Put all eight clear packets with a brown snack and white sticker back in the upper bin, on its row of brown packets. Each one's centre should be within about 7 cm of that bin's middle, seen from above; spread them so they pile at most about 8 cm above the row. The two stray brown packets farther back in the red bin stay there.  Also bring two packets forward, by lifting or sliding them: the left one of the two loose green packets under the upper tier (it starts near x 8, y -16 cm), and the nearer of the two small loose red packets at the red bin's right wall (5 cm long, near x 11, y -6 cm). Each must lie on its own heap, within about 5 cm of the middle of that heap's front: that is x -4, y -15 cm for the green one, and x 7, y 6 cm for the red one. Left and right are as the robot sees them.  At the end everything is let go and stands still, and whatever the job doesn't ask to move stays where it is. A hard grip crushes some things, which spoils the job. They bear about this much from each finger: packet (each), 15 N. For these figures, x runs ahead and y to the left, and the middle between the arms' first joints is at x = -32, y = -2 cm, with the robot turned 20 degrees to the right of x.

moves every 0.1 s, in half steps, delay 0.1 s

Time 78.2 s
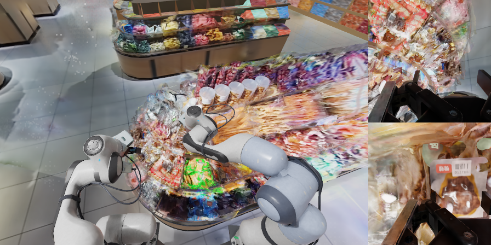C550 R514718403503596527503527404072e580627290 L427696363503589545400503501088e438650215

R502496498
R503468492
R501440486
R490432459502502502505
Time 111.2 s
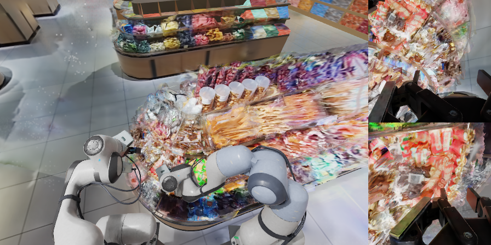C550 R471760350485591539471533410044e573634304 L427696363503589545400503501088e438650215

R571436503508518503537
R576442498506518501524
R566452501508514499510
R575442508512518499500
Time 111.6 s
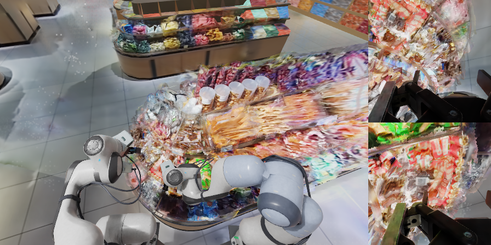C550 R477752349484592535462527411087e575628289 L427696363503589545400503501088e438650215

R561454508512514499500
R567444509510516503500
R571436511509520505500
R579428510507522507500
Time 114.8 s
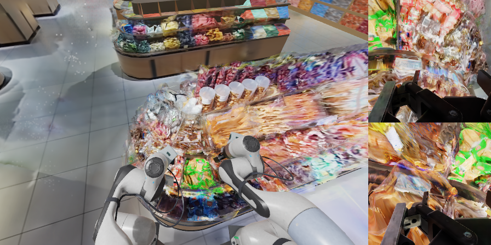C550 R558716369489593536413509451087e594632233 L470708358493584554400491502088e436656210

R569474507494512503500 L564534495
R573474509494514503500 L566542499
R577474510494514503500 L571548503502500496500
R590472513492516503500 L583556504502500496500
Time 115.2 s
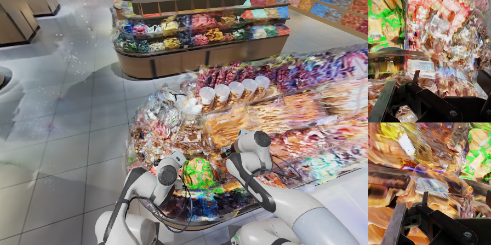C550 R568713372489593536410505457087e594632233 L479712357491581558401488502088e438655211

R573478509492512503500 L568548501
R575478510492514501500 L569554503500498496500
R580478514492514501500 L571556507500498496500
R590478519490516501500 L578562512502498496500
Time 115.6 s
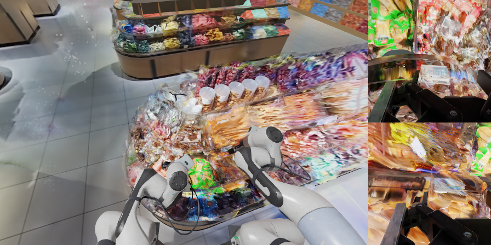C550 R578709374488593535407501464087e593632233 L488719357491580560401487502088e441651214

R576486516492512501500 L560550512
R554496513492508497500 L558554518498496496500
R529506509491504495500 L559560522497496494500
R517510504491502495500 L565570525499496494500
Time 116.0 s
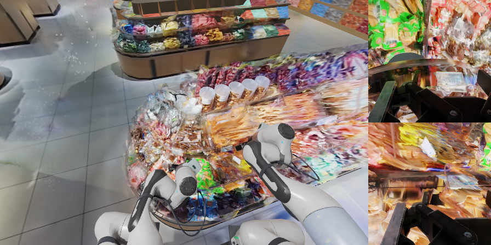C550 R587705376487592536405499469087e593632233 L497726358491578562401486502088e448647219

R515510505491500495500 L567580527499496494500e598468568
R514510503491500495500 L567584529499496494500e604472574
R515508505493502495500 L565584529499496494500
R511506505496502496500 L565582529499496494500
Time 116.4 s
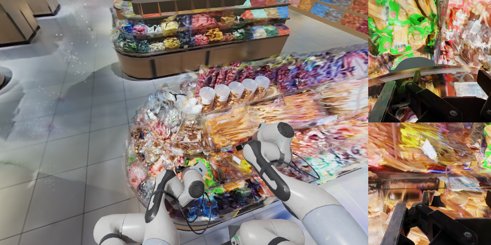C550 R588706376488593534405499469087e593631234 L506737361490576564401486502088e460644226

R504502504 L563582530499496494500
L561578530499498494500
R496498498 L550578537499498494500
R496498496 L538574540499498494500
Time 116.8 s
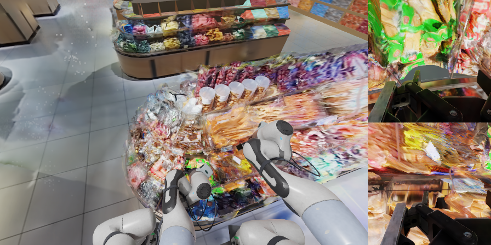C550 R589707377490594532405500470087e593630237 L514749364491576565401486502088e475645235

R496498496 L528566541499498494500
R496498496 L519548532
R496498496 L513536529
R498498496 L509528525
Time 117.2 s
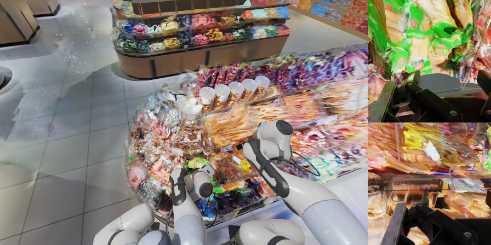C550 R589707377490594532405500470087e593630237 L518759369491575565401487501088e486648243

R498498496 L504526522
R500498496 L502524520
R500498496 L500520518
R500498496 L502518518
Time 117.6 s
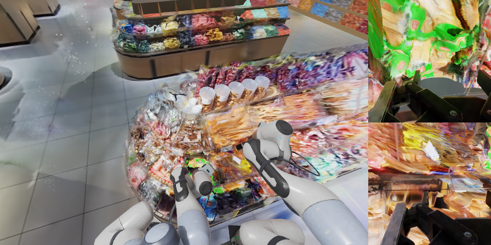C550 R589707377490594532405500470087e593630237 L518763372491576565401487501088e490649247

R500498496 L502516518
R500498496 L502516518
L500512516
L501508514
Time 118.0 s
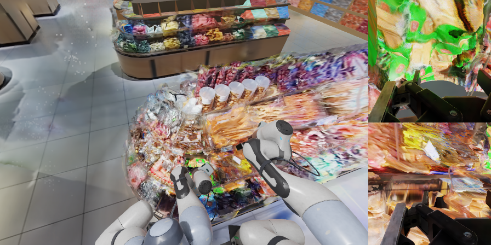C550 R589706377490594532405500470087e593630237 L518766374491576565401488501088e493650250

R500502496 L501504510
R500504496 L503500508
R500504496 L501500506
R500504498 L501500506
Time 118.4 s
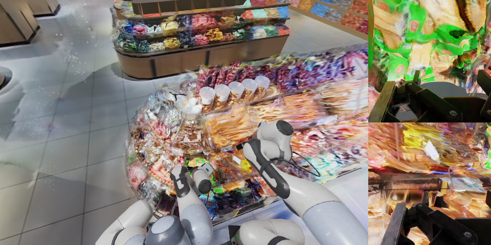C550 R589706376490594533405500470087e593631236 L518767374492576564401488501088e494650251

L501500506
L499500506
L498500504
hold
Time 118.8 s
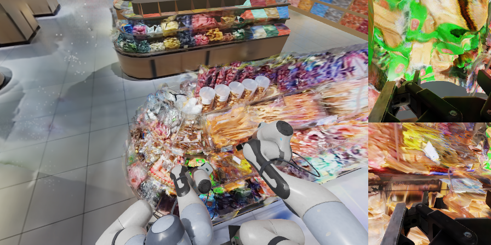C550 R589707376489594532405500470087e593631236 L518766375492576565401489501088e494650252

hold
hold
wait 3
L496502496502486502492
L491504495506472503492
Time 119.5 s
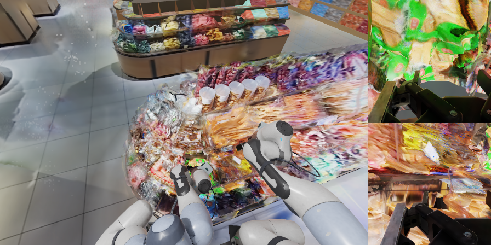C550 R589707376489594532405500470087e593631236 L518767375492576565401489500088e494650252

L487506493509460505493
L488502497513454509500
L486496501517452510500
L484494504519452512500
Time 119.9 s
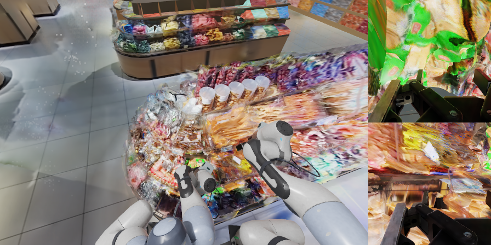C550 R589707376489594532405500470087e593631236 L517769373481577561402489483080e495652250

L483494506522452514500
L481496506522452514500
L480498504521450512500
L482498504519450512500
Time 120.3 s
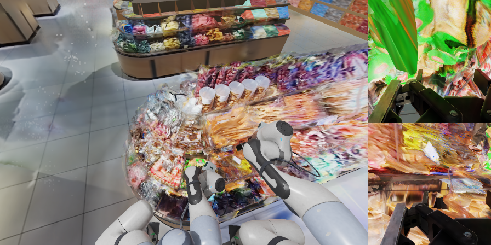C550 R589707376489594532405500470087e593631236 L515769372463573557410487459080e499660245

L486498505515466509500
L493500509511480507500
L493502509509490505500
L490502505504492504500
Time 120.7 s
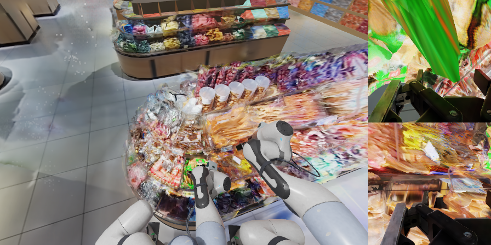C550 R589706376490594533405500470087e593631236 L514769372453569555417487445080e502667242

L492500503504494504500
L494500501504494504500
L496498502504496504500
L496498504
